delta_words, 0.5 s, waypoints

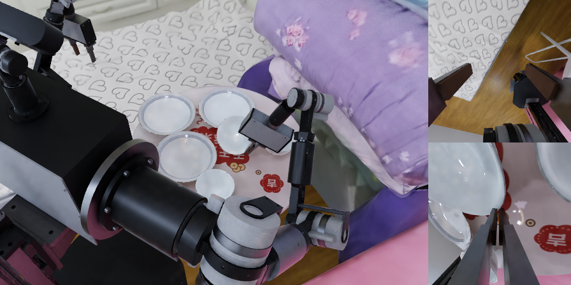R 116 1006 778, -35 93 12, 88 37 -29, 2. L -473 923 1156, 5 100 0, 84 -4 -54, 74. Camera 1059, 0 78 63, 100 0 0

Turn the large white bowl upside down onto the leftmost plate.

R up 18 near 1 close 2
